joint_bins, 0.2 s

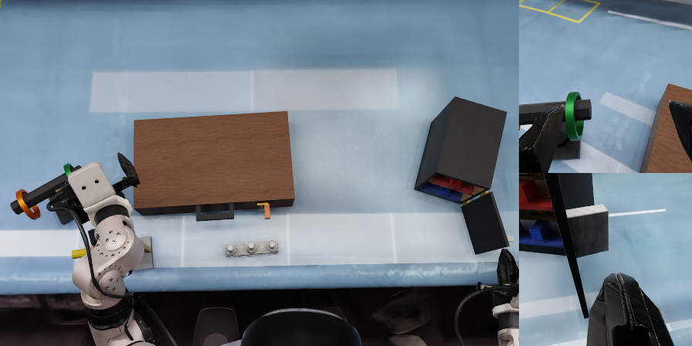R joints 32 -51 -4 19 65 -29 24, 189 -402 60, 95 -14 -26, -15 -99 -1, 0. L joints -19 33 27 -31 -74 69 62, 319 301 156, 78 42 -47, 47 -88 0, 83. Camera 98 33 940, 27 0 -96, 0 -100 0

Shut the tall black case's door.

117 127 132 134 126 132 126 0 128 128 128 128 128 128 128 255
